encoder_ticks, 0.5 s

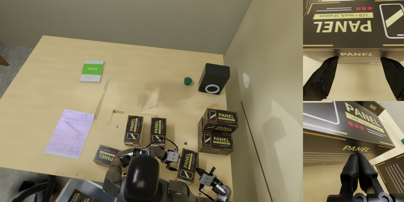R joints 28 -51 -21 23 32 -64 69, 143 -275 58, 62 69 -38, 76 -39 52, 0. L joints -60 10 -58 -7 -26 52 -31, 163 -166 60, -15 -79 -60, -97 22 -4, 67. Camera -100 -15 1121, 53 2 -85, 8 -100 2
2372,1463,1808,2308,2411,1320,2828,0,1369,2160,1385,1964,1758,2637,1692,67

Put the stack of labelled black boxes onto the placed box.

2463,1404,1754,2159,2461,1379,2792,0,1316,2146,1459,1894,1715,2722,1681,66
